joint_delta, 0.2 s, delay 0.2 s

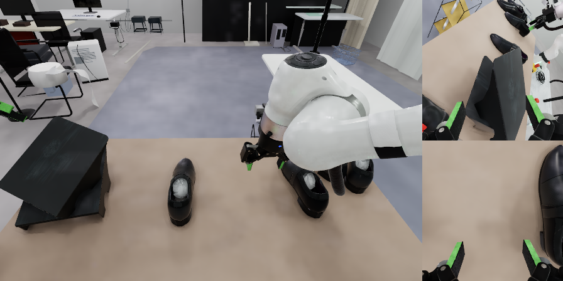R joints 67 -14 -33 -136 -19 134 46, 445 -145 137, 20 1 -98, 4 -100 0, 87. L joints 41 40 -3 -59 -49 60 71, 580 598 240, -6 -89 -46, -60 -34 72, 88. Camera -5 26 597, 78 -2 -62, -3 -100 1

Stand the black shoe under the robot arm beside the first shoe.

R408398457410436511409501 L500500500500500500500499
